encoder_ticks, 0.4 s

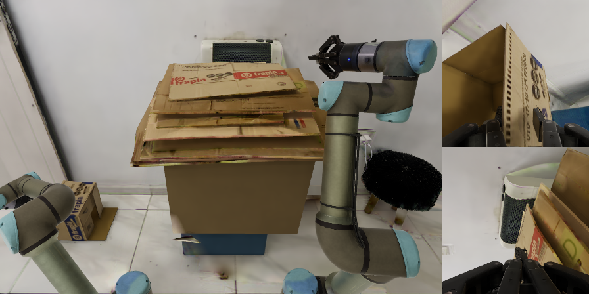R joints -96 -75 -47 -77 128 -101, 328 -307 947, 80 54 -26, -21 -14 -97, 1. L joints 145 -51 69 -83 -145 -126, 450 798 205, 53 -67 -51, -1 -61 79, 39. Camera -564 1 1213, 83 -1 -56, -1 -100 1
960,1195,1511,1175,3504,900,1,3698,1466,2832,1108,397,611,39

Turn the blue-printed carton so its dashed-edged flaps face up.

960,1195,1511,1175,3504,900,0,3696,1450,2811,1142,397,609,0
